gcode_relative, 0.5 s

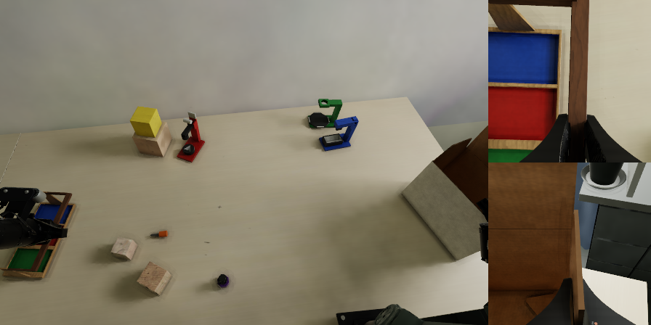R 164 -629 163, 24 -79 -57, -96 -29 -1, 2. L 300 406 73, 42 -5 -91, -13 -99 -1, 13. Camera 4 -34 723, 57 -5 -82, -9 -100 0

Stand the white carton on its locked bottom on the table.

T1 G91 G1 X-0.1 Y0.6 Z0.3 A0.0 B0.0 C0.0 S0.0
T2 G91 G1 X-0.2 Y0.3 Z-0.1 A0.1 B0.0 C0.0 S0.0
